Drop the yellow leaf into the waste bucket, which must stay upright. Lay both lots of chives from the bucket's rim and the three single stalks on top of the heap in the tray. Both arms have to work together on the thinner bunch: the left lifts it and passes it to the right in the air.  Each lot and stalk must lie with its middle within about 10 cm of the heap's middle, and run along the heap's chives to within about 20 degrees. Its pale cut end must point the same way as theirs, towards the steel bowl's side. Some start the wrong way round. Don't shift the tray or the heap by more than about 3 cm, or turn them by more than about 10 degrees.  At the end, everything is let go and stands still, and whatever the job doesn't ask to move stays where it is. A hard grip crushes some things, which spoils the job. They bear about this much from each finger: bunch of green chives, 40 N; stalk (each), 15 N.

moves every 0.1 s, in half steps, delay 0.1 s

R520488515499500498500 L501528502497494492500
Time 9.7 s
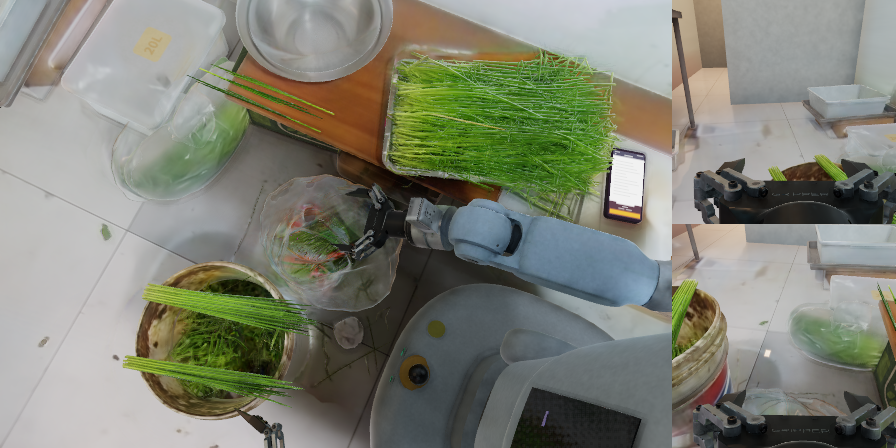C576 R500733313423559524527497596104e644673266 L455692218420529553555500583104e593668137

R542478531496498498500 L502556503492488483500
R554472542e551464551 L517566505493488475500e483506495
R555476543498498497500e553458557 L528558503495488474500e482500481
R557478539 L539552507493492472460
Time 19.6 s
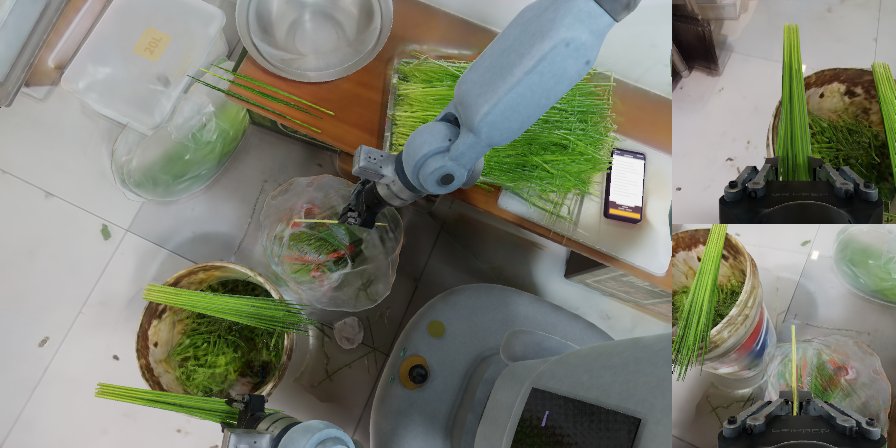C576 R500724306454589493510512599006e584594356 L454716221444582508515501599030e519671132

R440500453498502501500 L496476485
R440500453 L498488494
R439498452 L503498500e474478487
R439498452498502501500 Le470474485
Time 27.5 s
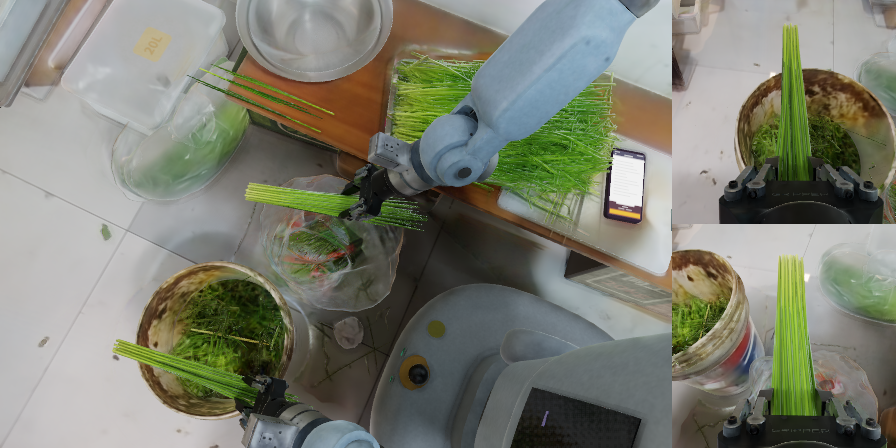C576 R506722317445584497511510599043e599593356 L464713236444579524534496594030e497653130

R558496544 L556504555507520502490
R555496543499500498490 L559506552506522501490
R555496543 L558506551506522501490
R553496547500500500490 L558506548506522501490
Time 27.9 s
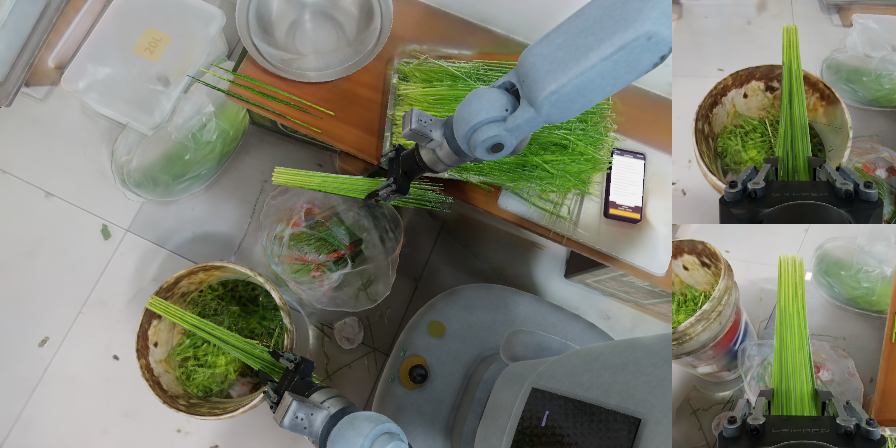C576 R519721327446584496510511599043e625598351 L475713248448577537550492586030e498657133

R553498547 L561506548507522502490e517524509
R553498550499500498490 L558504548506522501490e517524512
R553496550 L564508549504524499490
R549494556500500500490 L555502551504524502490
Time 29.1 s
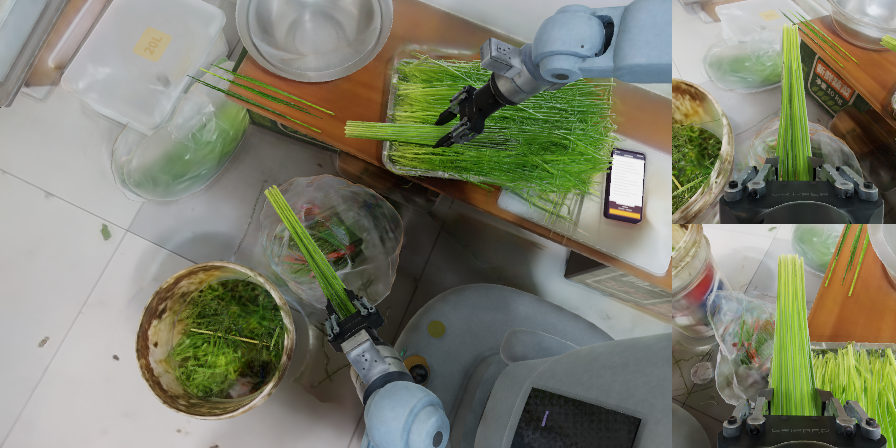C576 R552722352452587491505513599043e657605331 L503714275473575560587491549030e493660146

R559504552503500495490e506476495 L526498536492524503490e447466549
R561508551502500493490 L525496539495524504490e441458557
R561510548501498494490 L521496539494526505490
R559510552503498495490 L521498539492526506490
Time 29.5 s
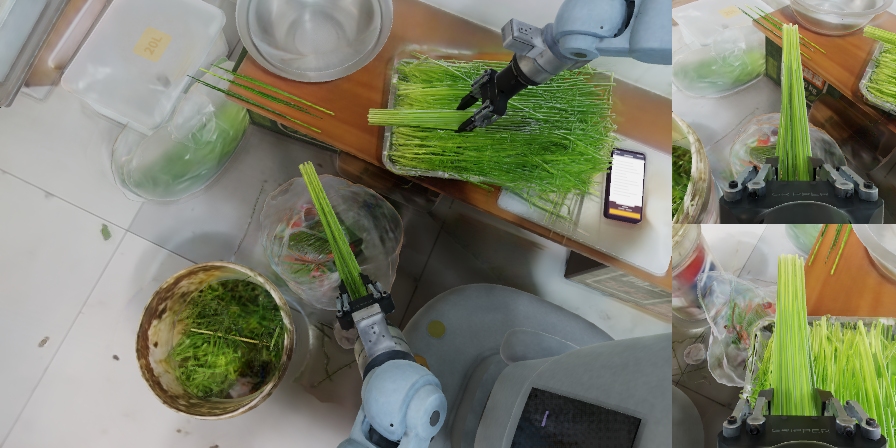C576 R563723361455589491503512599043e659602329 L509714282483578561594495533030e485655157

R561514551502500493490 L523496548494524505490e459466571
R560514550502500493490 L527498553492524503490e457456580
R556514548503498495490 L519496554495524507490
R535510531 L509500534497514505490
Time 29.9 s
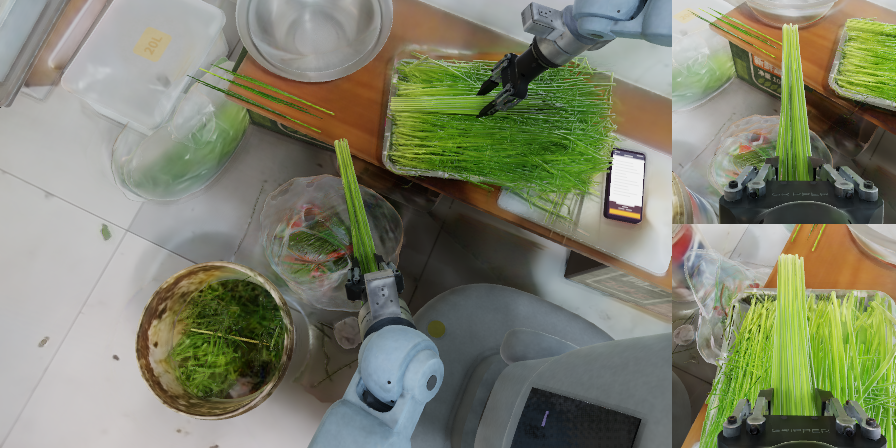C576 R576725371459591492502510599043e658601330 L515712293493580559599499514030e478648171

R524514524 L504502528497508502490e476462547
R523518520500498497490 L508502529497508500490e471452554
R525520521 L502496534498508504490
R519516518503500498490 L501500524498506504490
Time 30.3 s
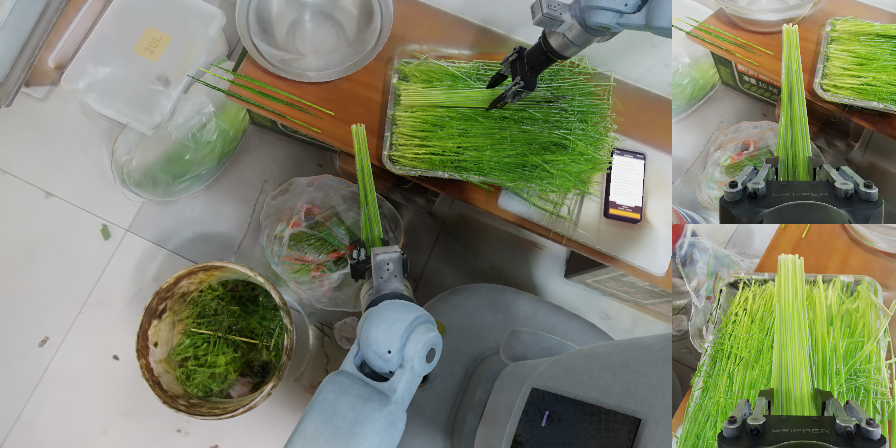C576 R580728375460591492502509600043e657600331 L517712298495581558600499510030e474642179

R516512513 L505502519e484460538
R512510511 L502502516498504501490e480450539
R510508513502498499490 L497500515497506502490
R509508511 L498500514
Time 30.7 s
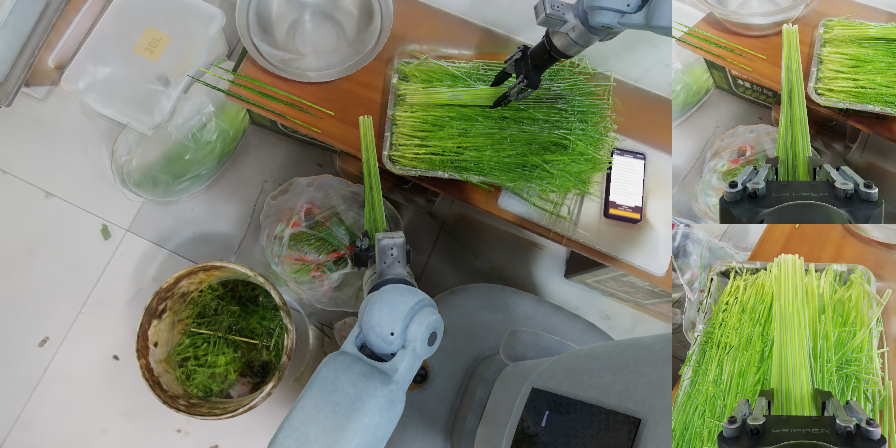C576 R582730377461592493501508600043e656600332 L518712302497582558600499506030e472635187

R509508511 L501500514498502501490e489458531
R510508510 L503500513e486448537
R505504506 L493498508
L494502502
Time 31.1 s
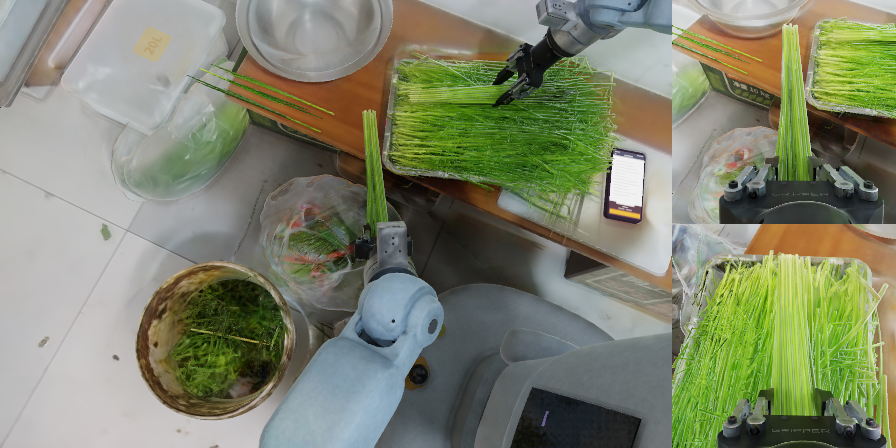C576 R584732378461592493501508600043e656600333 L519712304497582557600500505030e470630191

hold
hold
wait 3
R500500500502500499517
R500500500502500499517
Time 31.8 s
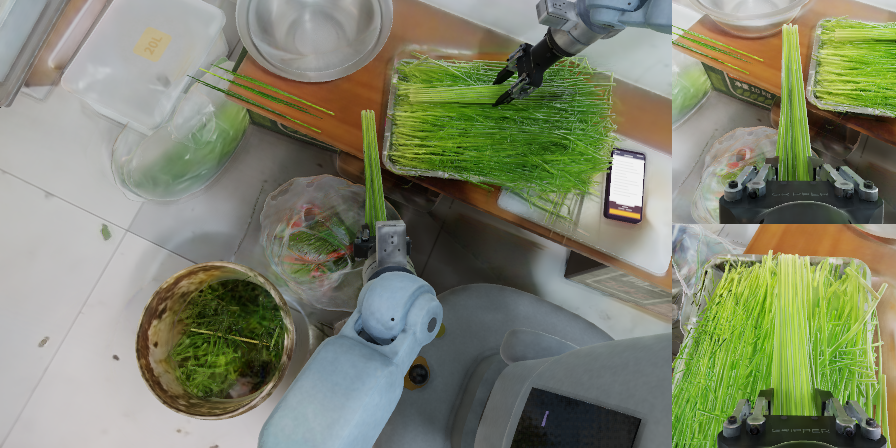C576 R584732379461592493501508600051e656600332 L518712304497582557600500505030e470630191

R493472495503494500513
R491444492503492500500
R469438484506482501500
R456448476507472502500
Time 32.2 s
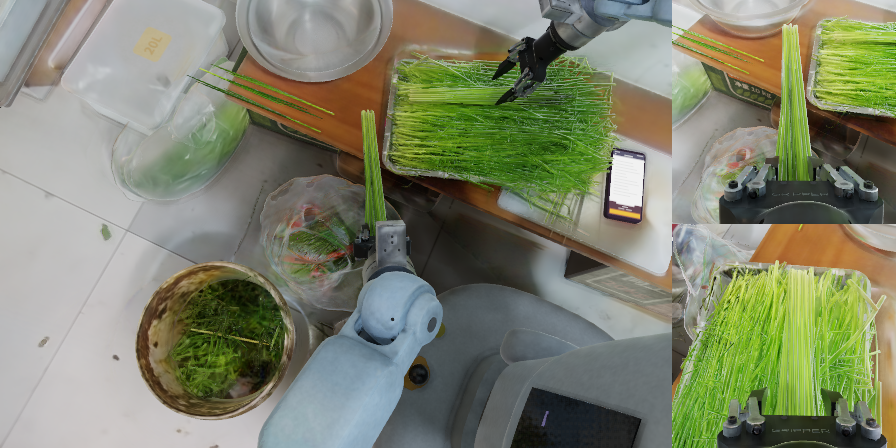C576 R582723378462592493494505600059e658599330 L518712304497582557600500505030e470630191

R446454467503466500500
R448460467500464497500
R441462468500462497500
R444464468500462497500
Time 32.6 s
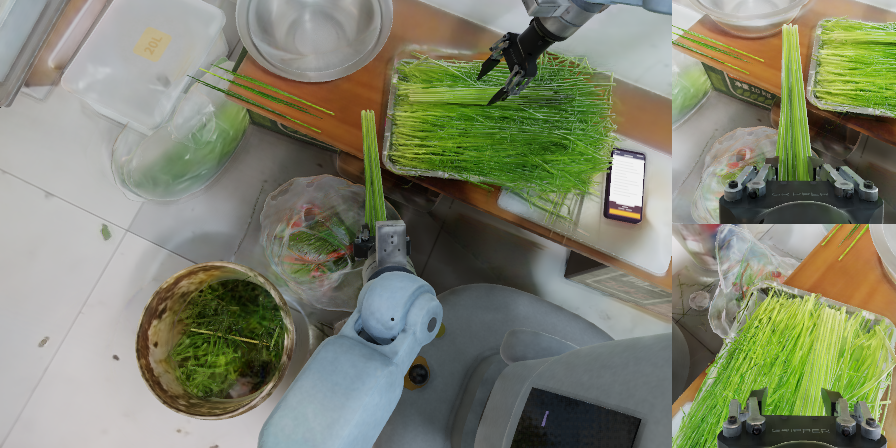C576 R571715371466593484469505595059e655598333 L518712304497582557600500505030e470630191

R444464468499462496500
R444466468501462494500
R441468468502462496500
R441470465500462497500
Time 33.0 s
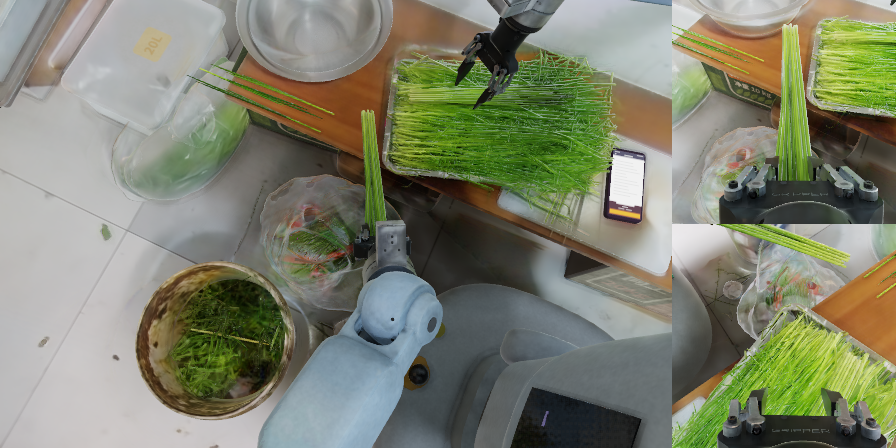C576 R559707363476594474441507581059e646599340 L518712304497582557600500505030e470630191

R440472466503462498500
R440474466504462499500
R439478462503460500500
R440482463504462499500
